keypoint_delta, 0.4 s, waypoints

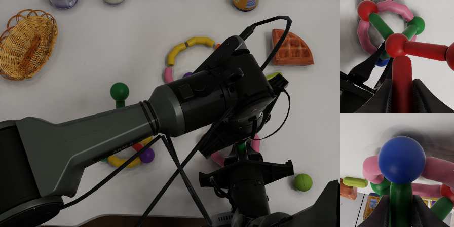R 131 753 209, 5 63 77, -97 21 -10, 17. L 114 627 216, 18 98 11, 75 -21 63, 17. Camera 805, -1 93 36, 100 1 0

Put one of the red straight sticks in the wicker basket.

R500500500488502499512498501 L377497603461507495485497513
